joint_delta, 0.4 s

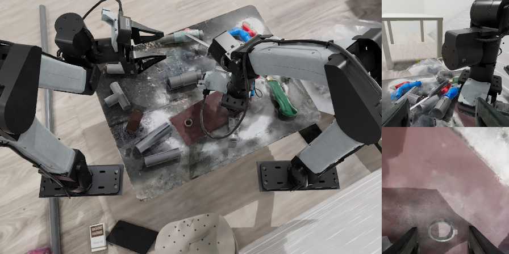R joints 36 98 51 -44 0 -36, 214 -127 16, 0 -1 -100, 95 -30 0, 42. L joints -10 98 30 68 74 -1, 291 70 188, 11 -99 0, -99 -11 3, 59. Camera -90 15 731, 31 -3 -95, -3 -100 2

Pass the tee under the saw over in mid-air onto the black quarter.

R501479526455503500500 L500500500500500500501
